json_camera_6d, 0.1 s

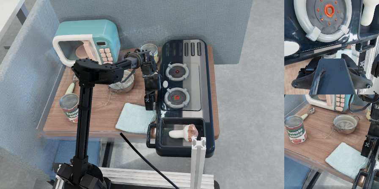R 27 31 870, 10 94 32, -17 33 -93, 39. Camera 744, -13 -60 -79
{"arm": {"position": [0.027, 0.031, 0.870], "rotation": [0.980, -0.039, -0.193, -0.170, 0.331, -0.928], "gripper": 0.039}}

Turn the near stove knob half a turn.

{"arm": {"position": [0.032, 0.033, 0.872], "rotation": [0.982, -0.048, -0.184, -0.159, 0.322, -0.933], "gripper": 0.038}}
